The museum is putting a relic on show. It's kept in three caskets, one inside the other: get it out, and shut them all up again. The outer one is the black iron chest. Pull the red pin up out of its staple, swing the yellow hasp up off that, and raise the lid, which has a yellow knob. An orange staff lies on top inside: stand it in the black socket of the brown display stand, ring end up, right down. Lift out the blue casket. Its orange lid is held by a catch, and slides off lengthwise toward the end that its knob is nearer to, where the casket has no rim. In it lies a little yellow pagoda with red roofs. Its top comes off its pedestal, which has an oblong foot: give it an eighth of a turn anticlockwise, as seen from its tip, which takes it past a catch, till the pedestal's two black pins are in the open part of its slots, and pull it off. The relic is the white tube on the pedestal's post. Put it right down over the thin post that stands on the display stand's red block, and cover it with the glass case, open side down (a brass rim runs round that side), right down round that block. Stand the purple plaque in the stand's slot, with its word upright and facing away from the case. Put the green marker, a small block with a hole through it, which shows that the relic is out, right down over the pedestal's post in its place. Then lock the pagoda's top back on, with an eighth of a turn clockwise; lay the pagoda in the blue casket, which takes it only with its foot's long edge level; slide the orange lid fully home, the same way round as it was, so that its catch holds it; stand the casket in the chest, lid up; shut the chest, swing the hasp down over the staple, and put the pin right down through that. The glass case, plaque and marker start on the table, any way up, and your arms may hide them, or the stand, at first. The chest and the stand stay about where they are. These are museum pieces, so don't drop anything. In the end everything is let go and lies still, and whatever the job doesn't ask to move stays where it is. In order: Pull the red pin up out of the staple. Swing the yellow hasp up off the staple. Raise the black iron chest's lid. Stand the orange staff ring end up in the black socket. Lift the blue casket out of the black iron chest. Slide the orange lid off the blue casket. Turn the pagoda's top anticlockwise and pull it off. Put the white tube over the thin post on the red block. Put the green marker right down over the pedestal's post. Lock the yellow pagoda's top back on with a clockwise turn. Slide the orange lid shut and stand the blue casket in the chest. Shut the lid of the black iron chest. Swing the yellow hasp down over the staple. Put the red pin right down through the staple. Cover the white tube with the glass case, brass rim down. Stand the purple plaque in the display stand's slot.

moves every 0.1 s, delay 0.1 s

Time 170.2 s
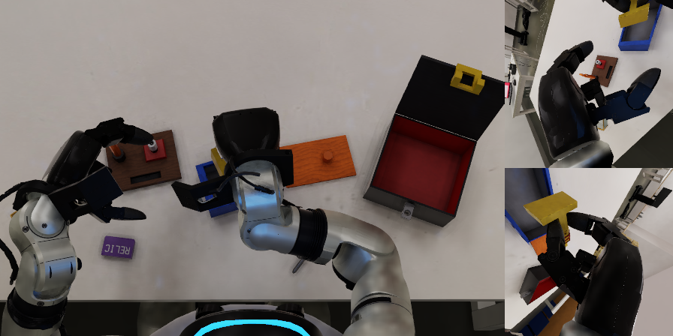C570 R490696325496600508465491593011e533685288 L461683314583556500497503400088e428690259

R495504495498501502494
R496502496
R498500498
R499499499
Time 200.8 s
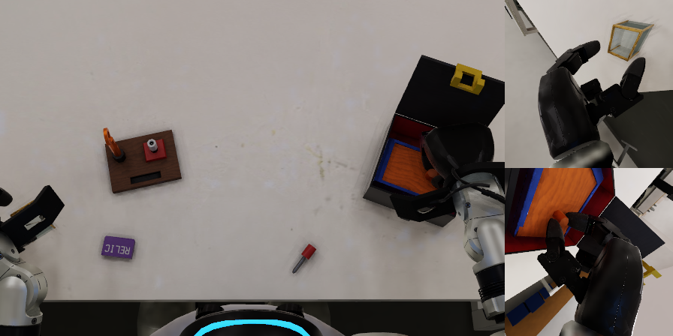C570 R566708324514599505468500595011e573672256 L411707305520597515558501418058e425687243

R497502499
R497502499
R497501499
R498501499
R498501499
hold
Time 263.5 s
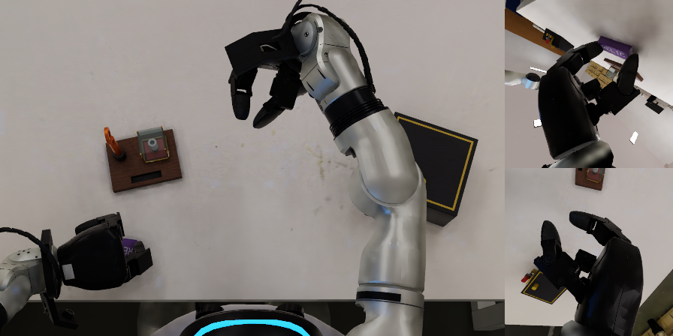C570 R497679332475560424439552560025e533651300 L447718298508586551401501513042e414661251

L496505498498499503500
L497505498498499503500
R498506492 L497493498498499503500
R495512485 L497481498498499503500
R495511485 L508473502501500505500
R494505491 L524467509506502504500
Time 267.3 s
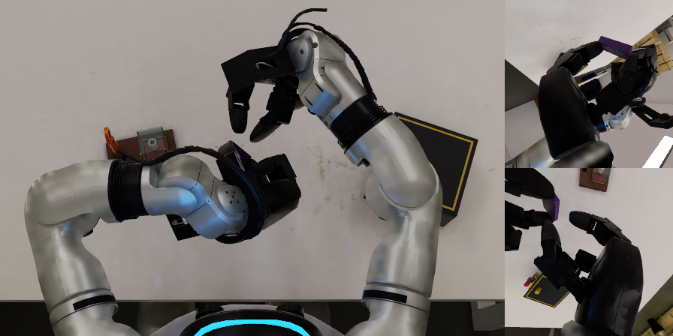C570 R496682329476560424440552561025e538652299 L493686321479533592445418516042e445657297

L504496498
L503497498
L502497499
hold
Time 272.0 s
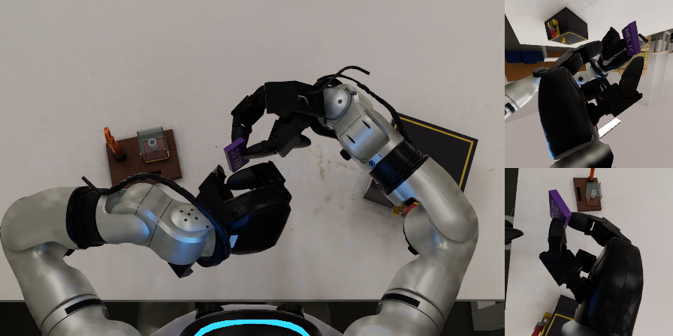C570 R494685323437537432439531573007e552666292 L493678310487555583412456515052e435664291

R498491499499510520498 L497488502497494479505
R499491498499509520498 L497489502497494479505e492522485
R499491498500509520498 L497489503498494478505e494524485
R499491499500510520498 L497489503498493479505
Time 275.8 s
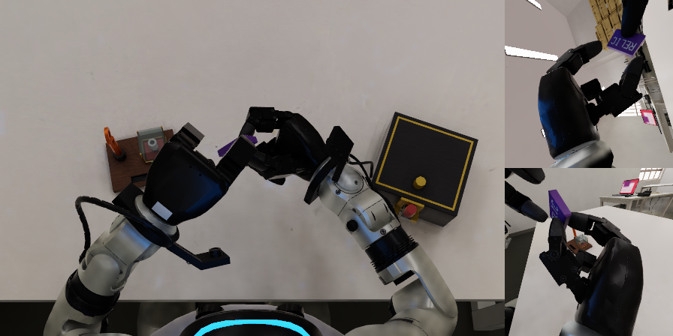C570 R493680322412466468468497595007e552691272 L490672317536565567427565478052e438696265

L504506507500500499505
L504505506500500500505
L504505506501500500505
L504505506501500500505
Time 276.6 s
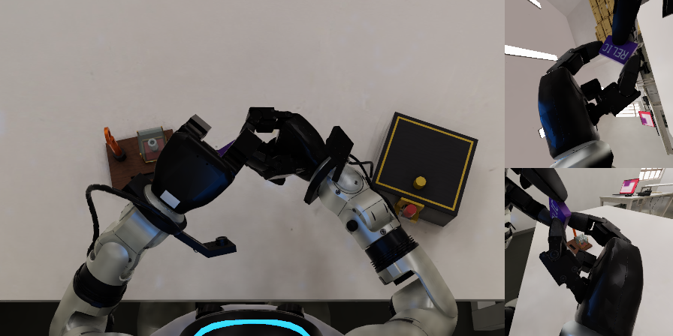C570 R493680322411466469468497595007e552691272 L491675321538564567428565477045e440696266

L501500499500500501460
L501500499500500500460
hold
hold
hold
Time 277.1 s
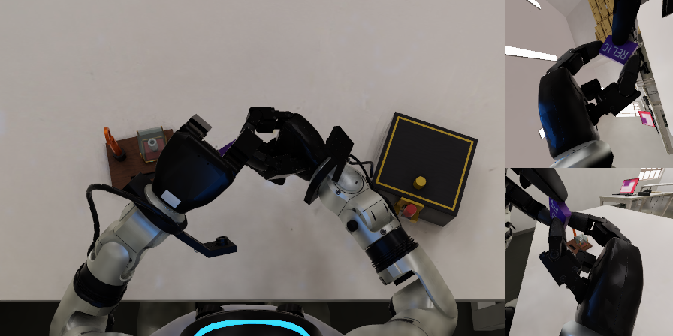C570 R493680322411466469468497595007e552691272 L491675321537565567428565477045e440696266

hold
R500500500500500500525
R500500500500500500525
R500500500500500500518
R500500500500500500512
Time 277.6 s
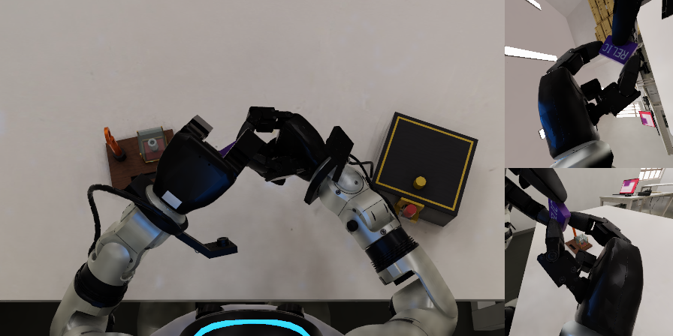C570 R493680322411466469468497595015e552691272 L492675321537565566427565477045e440696266

R500500500500500500509
R500500500500500500507
R500500500500500500506
R500500500500500500505
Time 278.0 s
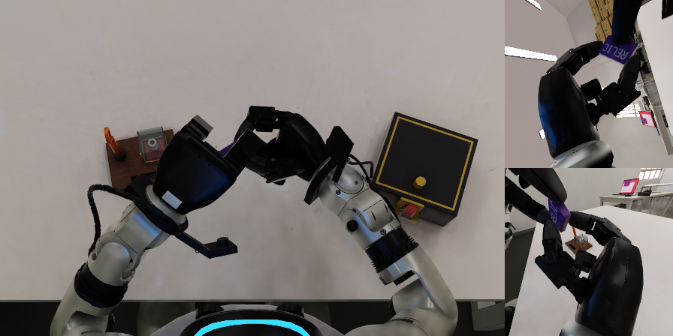C570 R493680322411466469468497595020e553691272 L492676321537565566427565477045e440696266

R500500500500500500505
R511499504500500500505
R521498507500500500505
R521483508 L489508502499501506490
R514468506 L478517503497502512490
R506469502 L479517502495502511490
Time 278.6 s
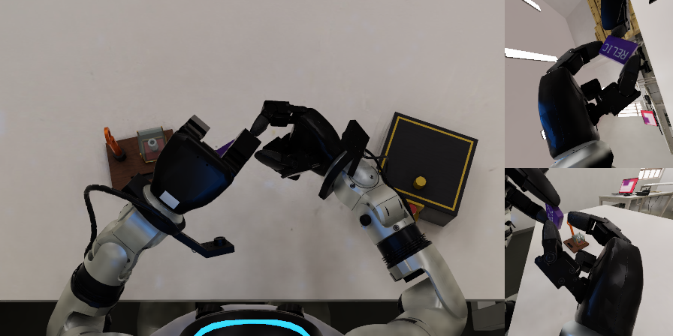C570 R499678324411467469468497595021e555688273 L489677321533566567424561477045e438695266

R506468500 L480518501494503510490
R509464501 L476520502493503512490
R508469501 L479517502494503510490
R508497501 L479516501494503509490
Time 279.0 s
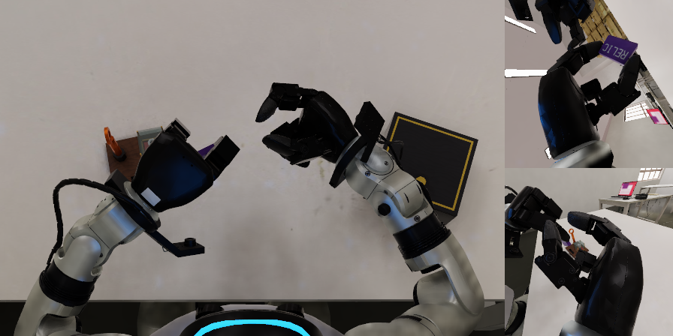C570 R501666324411466468467497594021e559684274 L481684322522575563414546476045e430690264

R510522502 L476519502494502511490
R510526504 L478517502494501510490
R506516503 L477517502494502510490
R503506502 L473519503494502512490
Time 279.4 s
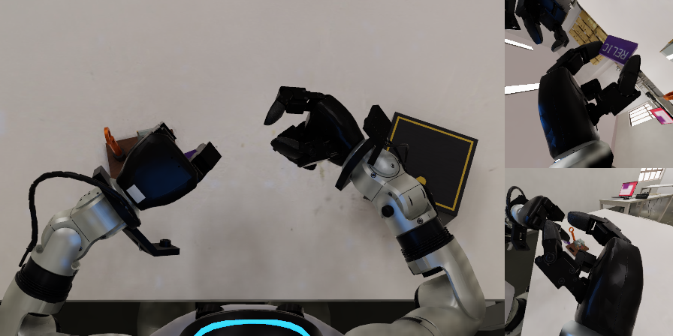C570 R504670324412464468467497594021e559685273 L473691323512580558408531476045e426686263

R502502502 L478515503495501510490
R502502502 L477515504495501510490
R502502502 L473518505496501513490
R501501502 L475516504496500512490
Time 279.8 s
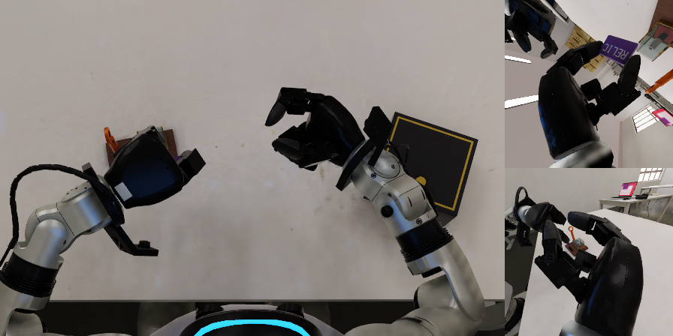C570 R504671324412465468467497594021e559685273 L465697323503585552404517477045e423682262

R501501502 L478515505497500510490
L480514506498500509490
L480514506498500509490
L485513506499499506490
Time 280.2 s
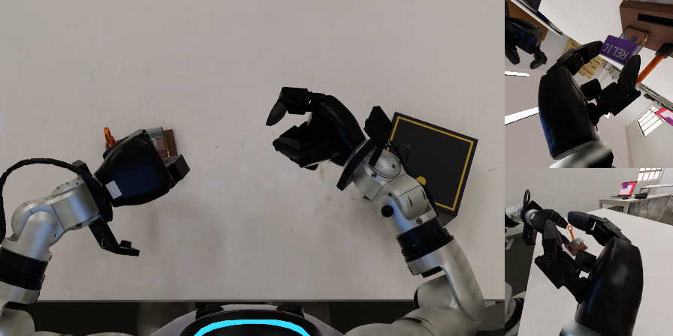C570 R504671324412465469467497595021e559685273 L459703323493587549402505478045e421680263

L490511507500499503490
L493510508
L495505506
L495504504
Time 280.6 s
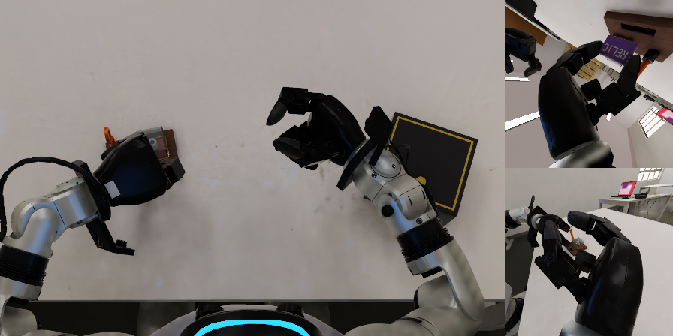C570 R504671324412465469468497595021e559685273 L457708324491587548402501479045e422680263

L495504504
L495506504
L495507503
L495506503
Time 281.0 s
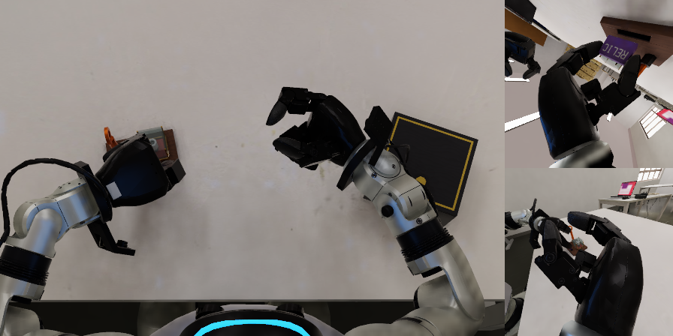C570 R504671324412465469468497595021e559685273 L457710325491587548402501479045e422681264

L495502503
L495500503
L496499503
L496498503
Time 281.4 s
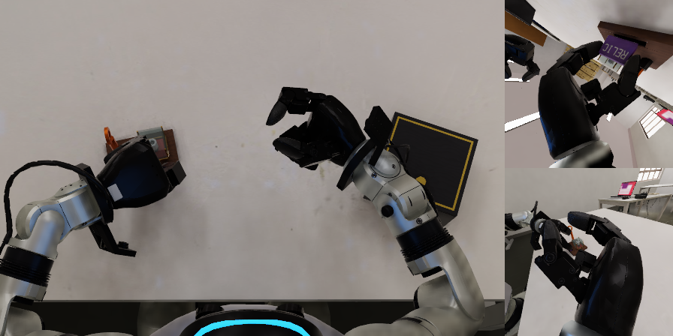C570 R504671324412465469468497595021e559685273 L457712325491587548402501479045e423682263

L496498503
L495498503
L496498503
L497498502
L498498502
L499498501
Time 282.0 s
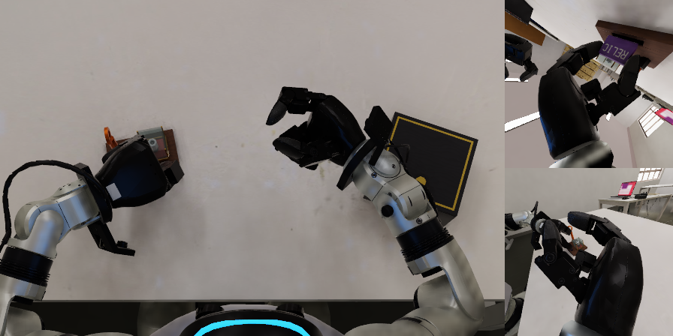C570 R504671324412465469468497595021e559685273 L456712325490587548402501478045e423681263

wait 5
L500500500
hold
L500500501
L500501501
L500503501
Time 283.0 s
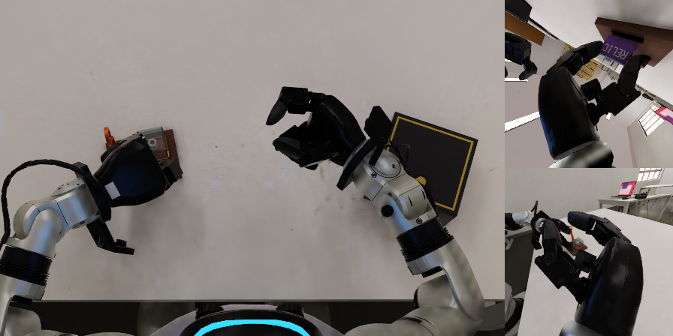C570 R504671324412465469468497595021e559685273 L455711326490587548403501478045e423681263

L500505500
L501506500
L501506500
L500507500
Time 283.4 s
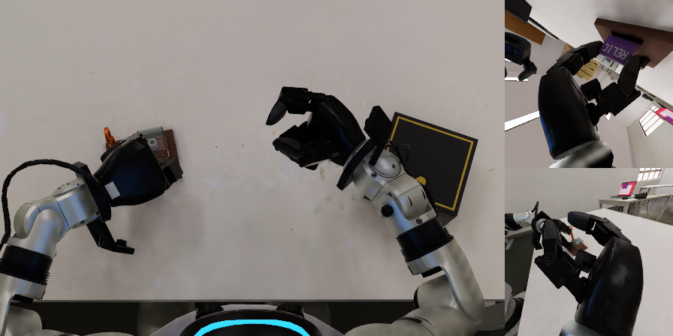C570 R504671324412465469468497595021e559685273 L456712326490587548402501478045e423682264

L500508499
L500510499
L500509499
L499507499
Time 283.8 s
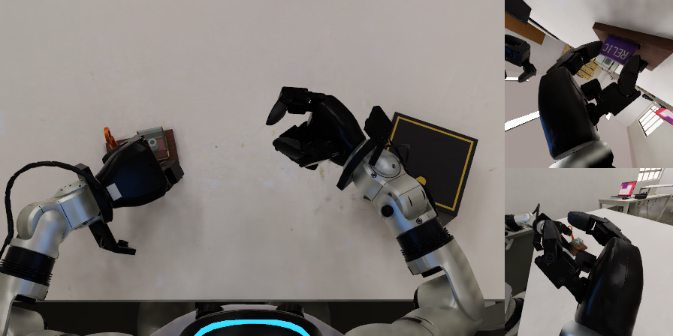C570 R504671324412465469468497595021e559685273 L456714326490587549403501478045e423682264

L500505499
L500505498
L500505498
L500505498
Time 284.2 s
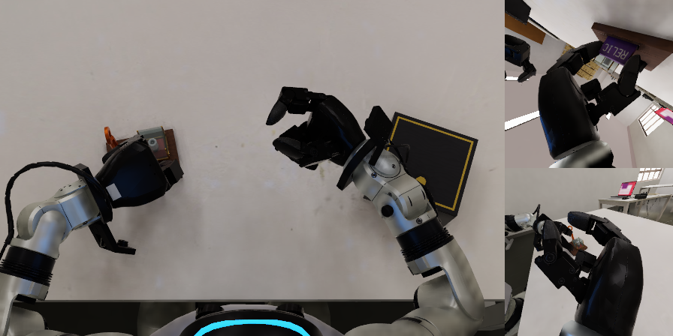C570 R504671324412465469468497595021e559685273 L455714326490587549402502478045e423682264

L500505498
hold
hold
L500501499500500501518
L500501499500500501518
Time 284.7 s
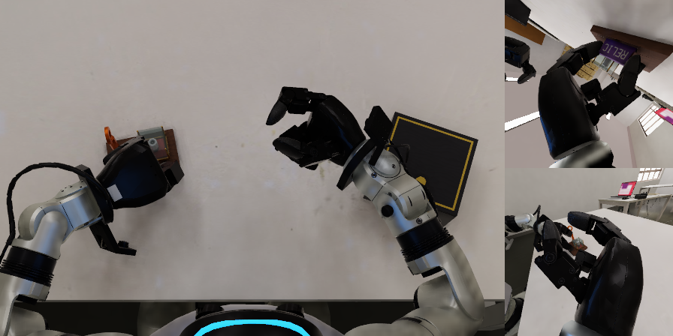C570 R504671324412465469468497595021e559685273 L456715326490587549402501478045e423683263

L500501499500500501514
L501499500500500500510
L501498501501500500508
L501498501501500499507
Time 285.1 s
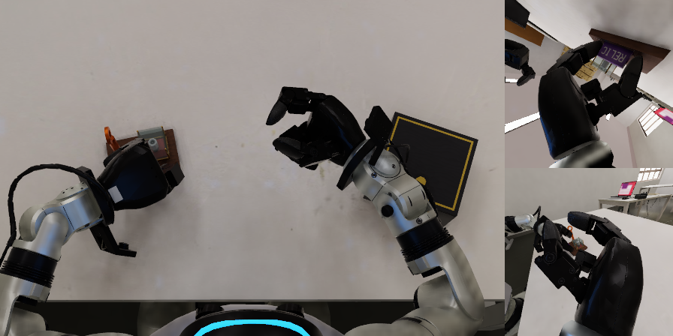C570 R504671324412465469468497595021e559685273 L455716325489587548403500477050e423683263

L501498501501500499506
L500498501501500500506
L501490497500500500505
L502482493500500500505
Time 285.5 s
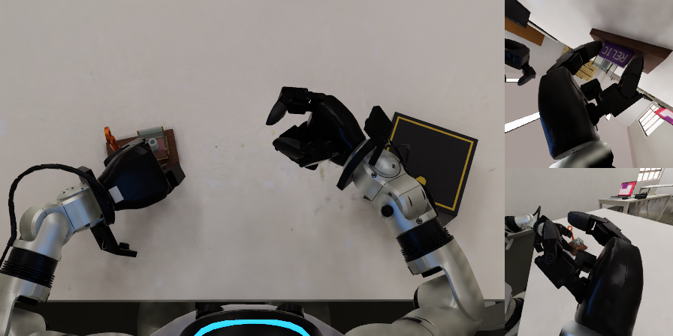C570 R504671324412465469468497595021e559685273 L455715325489587548403500478052e423682263

L504472487499500499505
L507465482499501497505
L507463477499501496505
L508464473499501496505
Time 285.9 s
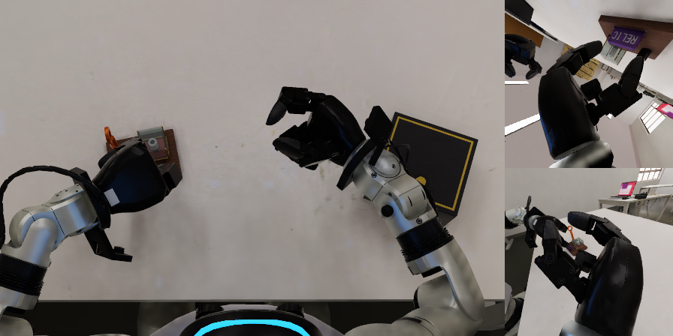C570 R504671324412465469468497595021e559685273 L455706321486586549403497477052e421679260

L508475481499501496505
L506486491500501497505
L503495498499500497505
L501498499498499498505
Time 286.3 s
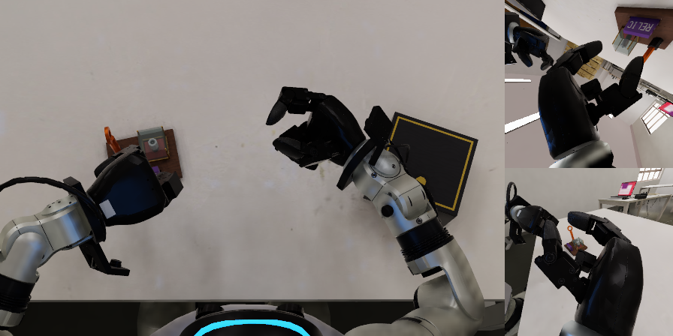C570 R504671324412465469468497595021e559685273 L457699316487586550402498478052e418676257

L501499499498499498505
L501499499499500498505
L501500499499500498505
L501500499499500499505
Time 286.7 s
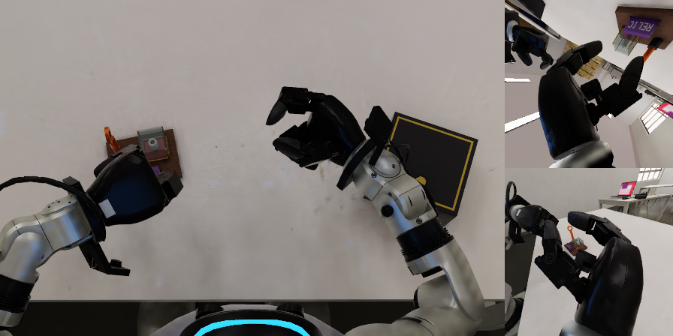C570 R504671324412465469468497595021e559685273 L457698316488586549403499478052e418676257

L500500500499500499505
L499501500500500500505
L499501500500500500505
L500500500500500500505
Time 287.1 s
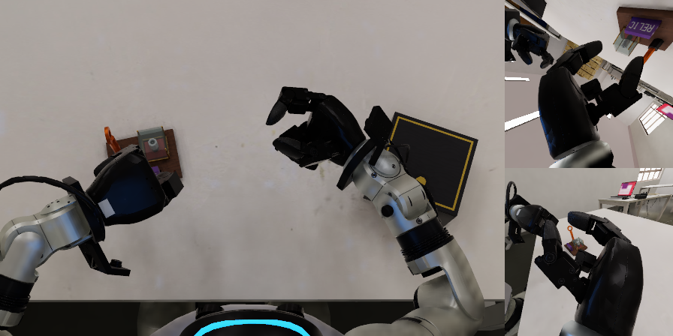C570 R504671324412465469468497595021e559685273 L457698316489587549403500478052e418676257

L500500500500500500505
L499500500500500501505
L499500500500500501505
L500500500500500500505
L500500500500500500505
L500500501500500500505
L500500500500500500505
L500500500500500500505
L500500500500500500505
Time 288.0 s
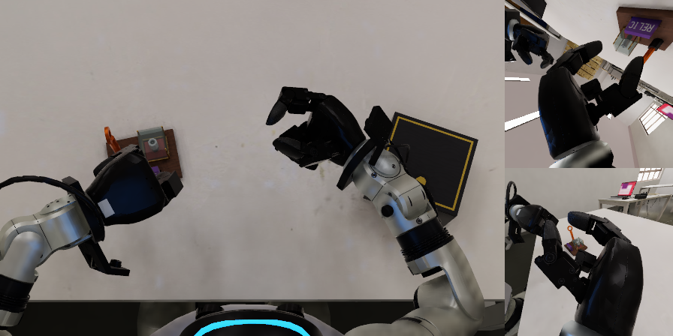C570 R504671324412465469468497595021e559685273 L457698316489587549402500478052e418676257

L500500500500500500505
L500500500500500500505
L500500500500500500505
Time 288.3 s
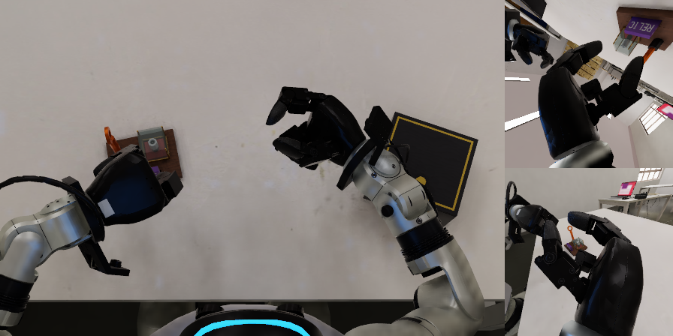C570 R504671324412465469468497595021e559685273 L457698316489587549402500478052e418676257

done
